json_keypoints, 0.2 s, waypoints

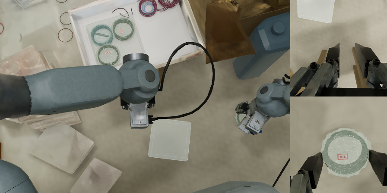R 245 -371 42, 0 0 -100, 77 64 0, 63. L 345 6 293, 2 0 -100, 21 98 1, 23. Camera 139 45 1330, 22 -6 -97, -29 -96 0
{"right": {"points": [244.7, -370.5, 161.6, 213.3, -397.4, 41.6, 277.0, -344.2, 41.7]}, "left": {"points": [343.2, 5.1, 413.3, 349.7, 26.6, 293.5, 340.5, -15.4, 293.2]}}

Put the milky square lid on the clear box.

{"right": {"points": [245.5, -370.4, 161.9, 218.7, -393.0, 42.0, 272.0, -348.5, 41.8]}, "left": {"points": [330.6, 1.4, 377.7, 338.5, 21.3, 257.8, 324.4, -18.0, 257.6]}}
